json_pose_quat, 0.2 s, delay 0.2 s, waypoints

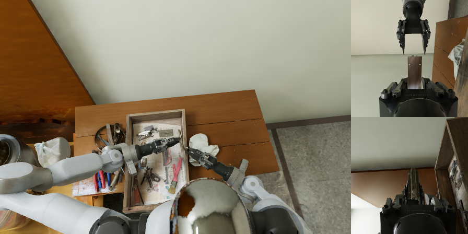R 308 -30 205, 57 82 6, -1 8 -100, 50. L 360 21 207, 26 -96 -9, -2 9 -100, 32. Camera -1 56 1182, 44 -3 -90, -6 -100 0
{"right": {"position": [0.308, -0.030, 0.205], "rotation": [0.701, -0.649, 0.222, -0.196], "gripper": 0.050}, "left": {"position": [0.360, 0.021, 0.207], "rotation": [0.092, -0.098, 0.733, -0.667], "gripper": 0.032}}

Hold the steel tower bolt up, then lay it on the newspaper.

{"right": {"position": [0.319, -0.015, 0.205], "rotation": [0.700, -0.650, 0.222, -0.195]}, "left": {"position": [0.360, 0.020, 0.208], "rotation": [0.091, -0.098, 0.732, -0.668], "gripper": 0.000}}
